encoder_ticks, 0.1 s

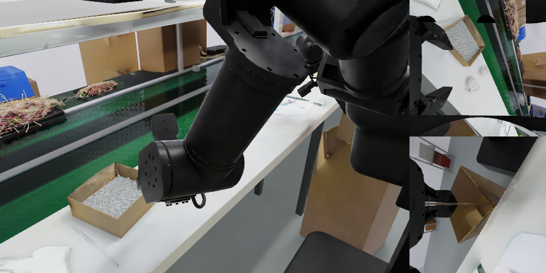R joints 51 -135 -2 -103 -100 67 14, 186 -537 59, -56 -33 -76, 53 -85 -3, 5. L joints -10 129 -65 -123 81 -24 -19, 343 404 150, 57 -41 -71, -59 -81 0, 100. Camera -88 802 610, 55 -67 -49, -78 -63 0
2632,507,2020,879,906,2806,2204,5,1932,3511,1314,652,2967,1776,1832,100

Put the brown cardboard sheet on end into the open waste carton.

2631,508,2020,877,895,2807,2188,27,1932,3511,1314,652,2967,1776,1832,100
